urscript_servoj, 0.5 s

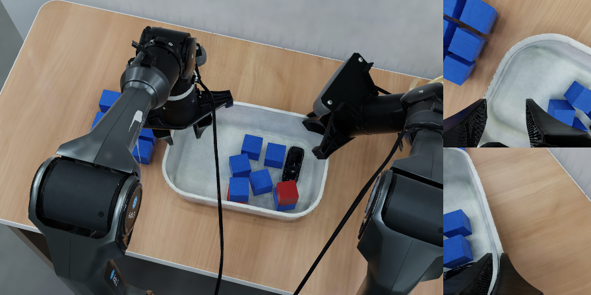R joints -10 111 -68 52 60 -105, 379 -51 68, 15 66 -73, 94 -33 -11, 10. L joints -3 94 -64 -2 67 -31, 291 146 92, -1 -4 -100, 52 -85 3, 41. Camera -115 -28 959, 41 11 -90, 26 -97 0
servoj([-0.1796, 1.9420, -1.1902, 0.9000, 1.0413, -1.8330]) # right
rq_move(230) # right
servoj([-0.0464, 1.6322, -1.1169, -0.0292, 1.1671, -0.5471]) # left
rq_move(151) # left

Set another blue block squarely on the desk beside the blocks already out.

rq_move(242) # right
servoj([-0.1759, 1.6940, -1.1979, -0.1160, 1.1827, -1.0773]) # left
